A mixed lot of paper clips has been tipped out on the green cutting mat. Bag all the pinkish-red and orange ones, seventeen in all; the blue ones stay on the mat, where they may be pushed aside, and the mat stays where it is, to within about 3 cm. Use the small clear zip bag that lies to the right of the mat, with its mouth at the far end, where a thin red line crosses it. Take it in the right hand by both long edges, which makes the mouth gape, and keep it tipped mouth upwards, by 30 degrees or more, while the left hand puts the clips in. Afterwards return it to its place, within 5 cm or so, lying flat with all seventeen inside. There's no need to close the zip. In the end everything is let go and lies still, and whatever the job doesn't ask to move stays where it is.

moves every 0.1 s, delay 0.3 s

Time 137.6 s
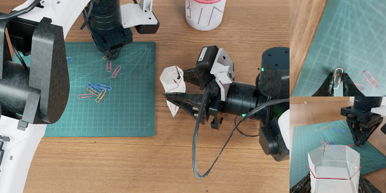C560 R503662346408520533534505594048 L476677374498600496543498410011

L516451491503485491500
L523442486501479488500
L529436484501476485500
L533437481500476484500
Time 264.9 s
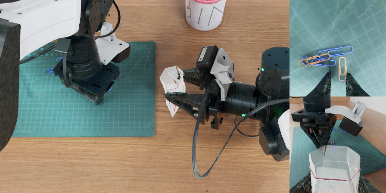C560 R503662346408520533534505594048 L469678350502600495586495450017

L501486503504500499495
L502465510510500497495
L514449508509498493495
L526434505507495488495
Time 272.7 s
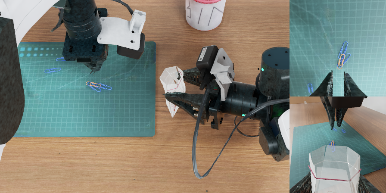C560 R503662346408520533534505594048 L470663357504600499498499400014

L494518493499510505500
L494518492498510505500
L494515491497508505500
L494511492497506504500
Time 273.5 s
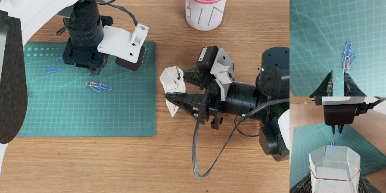C560 R503662346408520533534505594048 L469668358501600502484502401014

L494506492497501503500
L494507492497501503500
L494507492497501503500
L494506492497501503500
L494506492497501503500
L494507493497501503500
L494507493498501503500
L494506493498501503500
L494506492497501503500
L494506492497501503500
L494506492497501503500
L494506492497501503500
L494506493498501503500
L495506493498501502500
L496505494
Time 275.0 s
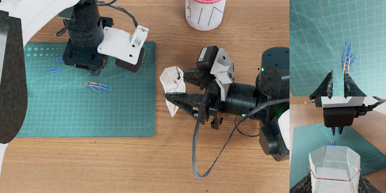C560 R503662346408520533534505594048 L469669358501600502483502401014

L497503496
L498502497
L498502497
L498502497
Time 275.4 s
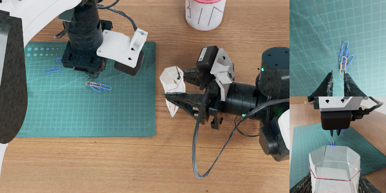C560 R503662346408520533534505594048 L468670357499600501483500402014

L496505499499502502505
L495508501500502503505
L495512500498502503500
L496514498497501503500
L497515497497501502500
L497513498497501502500
L498513497497501501500
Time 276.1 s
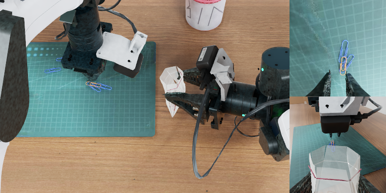C560 R503662346408520533534505594048 L467672357497600499481499402018

L498514497497500501500
L498513497497500501500
L498513497497500501500
L498514496497500501500
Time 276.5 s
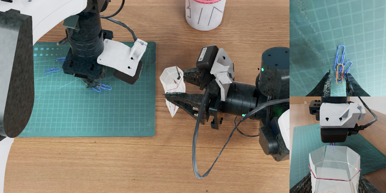C560 R503662346408520533534505594048 L467676356495600496481495402018

L498518495496500502500
L498516495496500502495
L498515496497500501495
L498514497497500501494
L498513498498500501495
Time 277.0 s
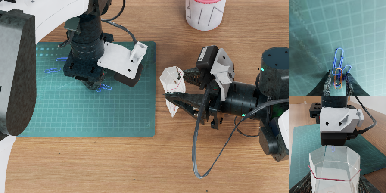C560 R503662346408520533534505594048 L467677356495600494481493402018

L498510498498500501495
L498508499499500501495
L499487504504500499495
L500466508509500498495
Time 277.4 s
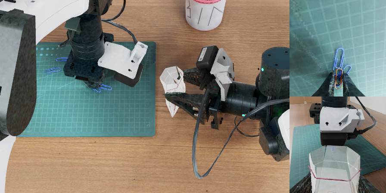C560 R503662346408520533534505594048 L467677356495600494481494402011

L501459510511500498495
L501453511513500497495
L500461508511500498507
L500473505507500499500
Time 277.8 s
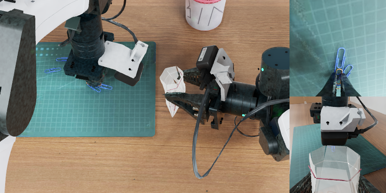C560 R503662346408520533534505594048 L467676356496600496481495402007

L499483503505500499500
L499486502504500499500
L499486502504500499500
L499486502504500499500
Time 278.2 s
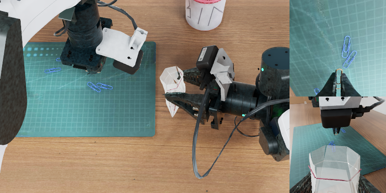C560 R503662346408520533534505594048 L468669358497600503481502402007

L499486502504500499500
L499486502504500499500
L499486502504500499500
L499487503504500499500
L499489503503500500500
L499495501
hold
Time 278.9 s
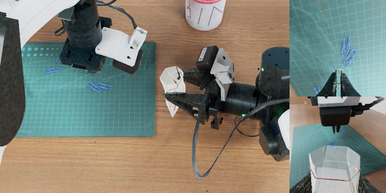C560 R503662346408520533534505594048 L468667358498600504481504402007

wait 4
L505493499498493498500
L510488497497486495500
L517483499497480493500
L522481501497476491500
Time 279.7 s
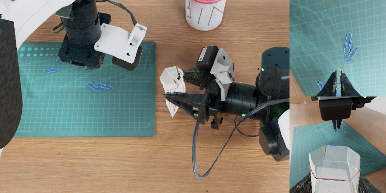C560 R503662346408520533534505594048 L467666358498600506481505402007

L525481500497475490500
L526483500496474489500
L525484499495473489500
L526484500495473489500
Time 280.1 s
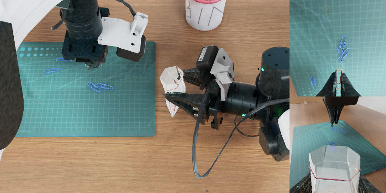C560 R503662346408520533534505594048 L470661357500600501498501400007

L526485499494473489500
L526485498493473490500
L526485498493473490500
L526486499493473489500
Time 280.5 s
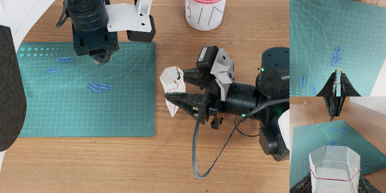C560 R503662346408520533534505594048 L475655356506600498519497402007

L526487498493473489500
L525485497493474489500
L526483497493474490500
L527481497494474489500
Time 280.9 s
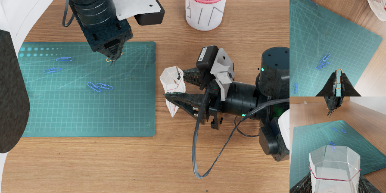C560 R503662346408520533534505594048 L481650354514599495542490410007

L529481497495473489500
L529483496495473489500
L529487493493473489500
L529493490491473490500
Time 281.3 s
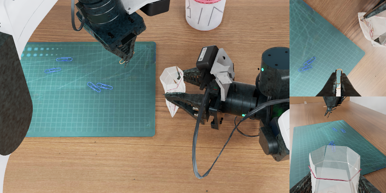C560 R503662346408520533534505594048 L487647353523597493564479426007

L528499490490473490500
L527502489490474490500
L519501491492480492500
L515504492492487496500
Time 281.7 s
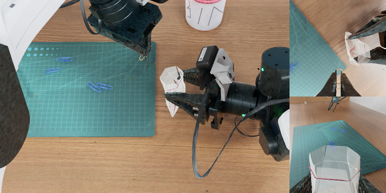C560 R503662346408520533534505594048 L495643352532595497578472444007

L512506494493492498500
L512509495494496499500
L511511496494497499500
L511514497494498500500
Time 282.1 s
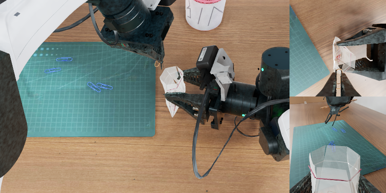C560 R503662346408520533534505594048 L500644350537593498585466460007

L510516498494498500500
L511518498494499501500
L510520499493499501500
L508519500494499501500
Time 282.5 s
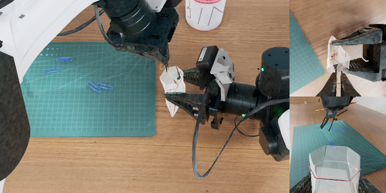C560 R503662346408520533534505594048 L502644349537593497586465463007

L506515502495498500500
L506510503497499500500
L506510503497499500500
L506510503497499500500
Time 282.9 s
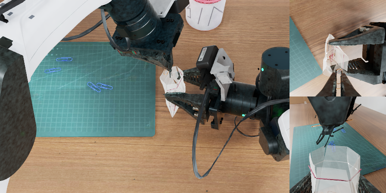C560 R503662346408520533534505594048 L503647348536593495587465465007

L506510503497499500500
L506510503
L506510503
L506510503
L504509501
L503505501
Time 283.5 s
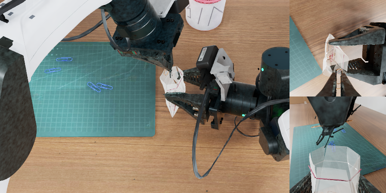C560 R503662346408520533534505594048 L503647348536593495587465465007

L502500501
L502499501
hold
hold
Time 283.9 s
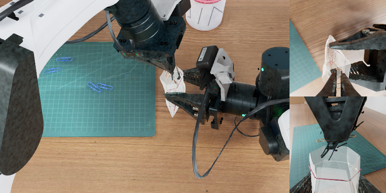C560 R503662346408520533534505594048 L504649348535593493587465467007

hold
L501508500498501500500
L501516499497502501500
L501517499497502501500
L500513499
L500507499499502500514
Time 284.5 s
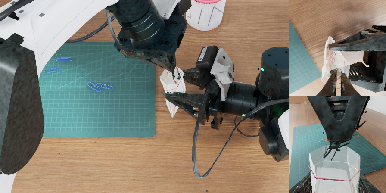C560 R503662346408520533534505594048 L504650349535593492587464467007

L500505499500502500507
L500504499
L500503499
L493489499505498501500
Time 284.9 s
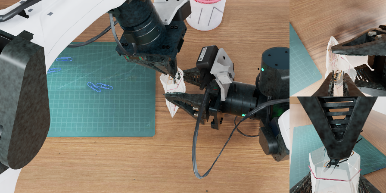C560 R503662346408520533534505594048 L504653349534594490588465468015

L487476500510495503500
L485474498510494504500
L473469497513493504500
L463473496515492504500
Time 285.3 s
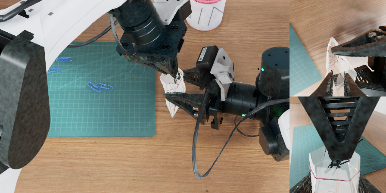C560 R503662346408520533534505594048 L504653349534594491588465468014

L460480494513492505500
L455484493512491506540
L450487492513490506540
L448489489513490506540
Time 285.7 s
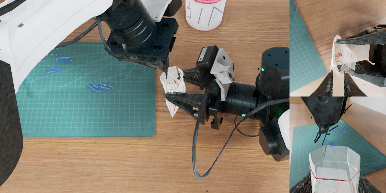C560 R503662346408520533534505594048 L499647347533594504590470468014

R506499499496504497500 L448487486513490506540
R512499498493507495500 L448488484513490507528
R516495498493510494500 L450489484513490507509
R517493499494511494500 L449490484513491507500
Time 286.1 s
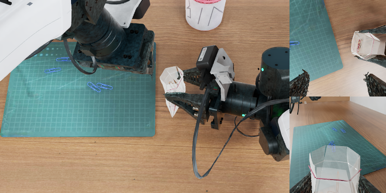C560 R503662346408520533534505594048 L489644346530594516593475472065

R520495501494512493500 L448491483513491507500
R520496501494512493500 L449492482513491507500
R520495501494513493500 L450492482513492508500
R520495500493513493500 L450493481513492508500
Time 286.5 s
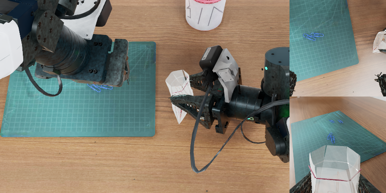C560 R507663344412530537542514589048 L474640341525591532596481479093

R520496500493513493500 L451494481512492508500
R521496501492513493500 L452494481512492508500
R522497501492513493500 L452495481512492508500
R521496501492513493500 L453496480511493508500
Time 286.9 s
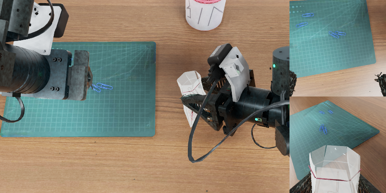C560 R512662343420541543554519582048 L460637336518587546598487486093

R521495501493513493500 L454496480511493508500
R520495502492513494500 L455496480511493507500
R520494503493513494500 L458497480511494507500
R521493505492515493500 L474500485507498505500
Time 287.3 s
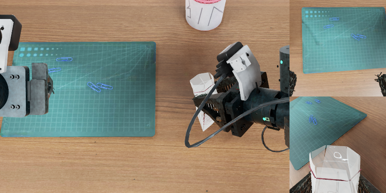C560 R518663342429553546565523573048 L445633332510580559600492495093

R523490507492517491500 L489504491503501504500
R522490510492519491500 L497506495501503502500
R519492511491519490500 L497507495
R517497510490520490500 L497506496
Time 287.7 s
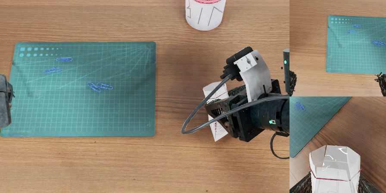C560 R524665338440565546575527560048 L433630328501574568600497502093

R514498509490519490500 L497506496
R513499508490519490500 L497506496
R513501508490520490500 L497506495
R512504508489520490500 L496506495
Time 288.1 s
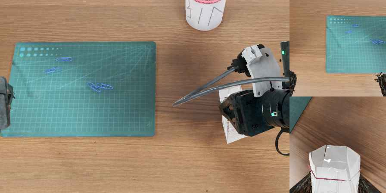C560 R530666338456578544587526541048 L433631328502573568600497500093

R513508506488520489500 L496506495
R512507506489519490500 L496506495
R511505506491517491500 L496506496
R509503506492515492500 L497506495
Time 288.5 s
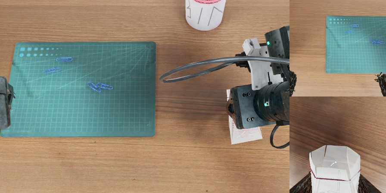C560 R534667338472588538595521522048 L433631328503573568600497500093

R508503506493514492500 L498504497
R507504505493513493500 L498503497
R507504505493513493500 L498503497
R505503504495510495500 L498503497
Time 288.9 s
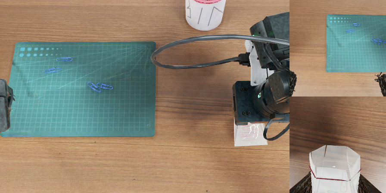C560 R537670337486595528599513504048 L433632327502574568600497500093

R502500505498506496500 L498502498
R500499504500503498500 L497502498
R499499504 L497502498
R499499504 L498502498
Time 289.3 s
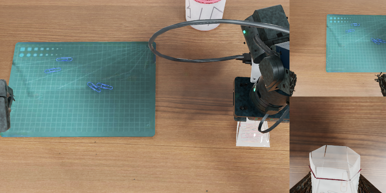C560 R539671337494597522599508493048 L433632327502573568600497500093

R499499504 L498502498
R499499504 L498502498
R499499504 L498502499
R499499504 L498502499
R499500502 L498501499
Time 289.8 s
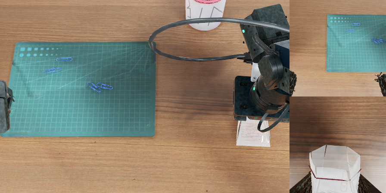C560 R539671337495598521599507491048 L433632327502573568600497500093

L498502498
L498502498
L499502498
L499502498
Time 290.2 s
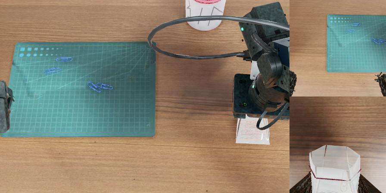C560 R539671338496597522599506491048 L433632327502573568600497500093

L499502499
L499502498
L498502498
L499502499
L499502499
L498502498
L498502498
L499502499
L499502499
L499502498
L499502498
L499502499
R500504499498500499500 L499502499
R500508497497500499500 L499502499
R501512496496500499500 L499502498
R502513495496500499500 L499502498
R502513495496500499500 L499501499
R502513495496500499500 L499501499
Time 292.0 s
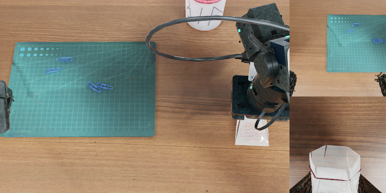C560 R539672338497598520599505491048 L433632327502573568600498500093

R502514494496500499500 L499501499
R503517492494500499500 L498501499
R502515492495500499500 L498501499
R502513492496500499500 L499501499
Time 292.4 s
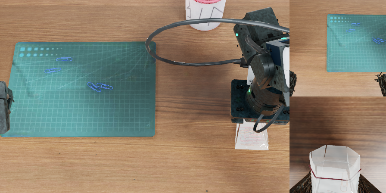C560 R539676337498599516599504491048 L433632327502573568600498500093

R502512492496500499540 L499501499
R502512492496500499540 L498501499
R502509493497500500522 L498501499
R502504495
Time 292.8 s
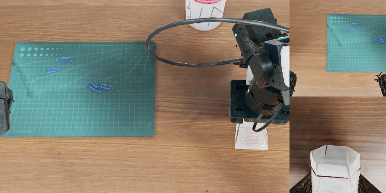C560 R539676337498599516600503491048 L433632327502573568600498500093

R501504495
R501504495
R500484502505500502506
R498463508512500504506
R498446508518499504500
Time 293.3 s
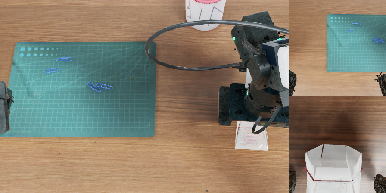C560 R539678337499599513600502491087 L433632327502573568600498500093

R500436504522497503500
R507443491522496501500
R514453481521495499500
R523460471520494498500
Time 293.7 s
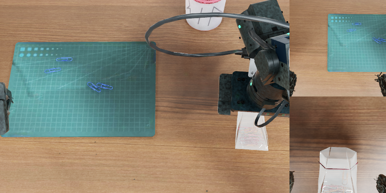C560 R539670339497597522599505491092 L432632327501573568600498500093

R528462466520494497500
R532465462520494497500
R534466462521494497500
R534468461521494496500
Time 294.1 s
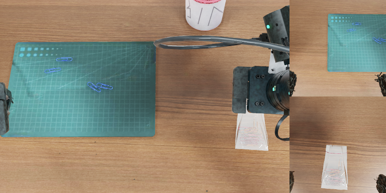C560 R542650334494587548600509497092 L432632326501573568600498500093

R531470460519493496500
R518486472511493497500
R505500486504493498500
R498512495499494498500
